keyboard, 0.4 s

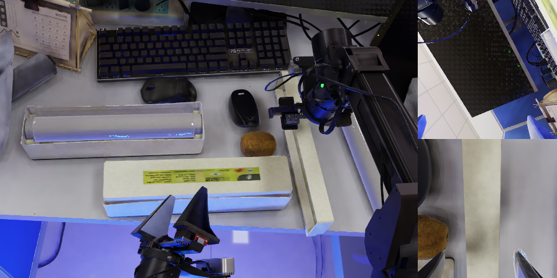R 246 748 470, -3 97 24, 99 0 13, 57. L 17 653 266, 31 -5 95, -48 86 20, 85. Camera 848, 7 87 49, 100 -8 0

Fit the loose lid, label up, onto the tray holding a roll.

R> a1 f29 w3 x1
